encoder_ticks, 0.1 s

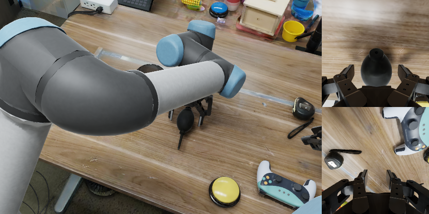R joints -204 -82 115 -126 -62 97, 559 -232 162, 24 41 -88, -86 51 0, 36. L joints -202 -51 83 -96 -103 -26, 576 104 27, -47 -5 -88, 11 -99 -1, 80. Camera 34 -19 870, 54 20 -81, 35 -94 0
-278,1114,3352,617,1340,3146,36,-251,1468,2987,952,879,1755,80

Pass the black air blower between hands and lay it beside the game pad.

-278,1114,3352,617,1340,3146,36,-251,1466,2988,952,878,1755,76
